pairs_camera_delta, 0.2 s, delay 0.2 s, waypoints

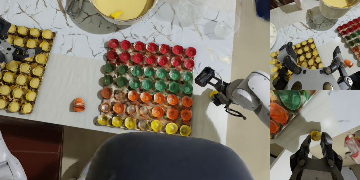R 312 21 963, -13 8 99, 67 -73 15, 34. L -365 -174 836, 44 -58 69, 85 53 -10, 121. Camera 980, 0 -20 -98

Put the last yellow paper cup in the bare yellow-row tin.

R: position x=-21 y=-1 z=-43 rotation rx=+0.1 ry=+0.2 rz=+0.5 grip=-1
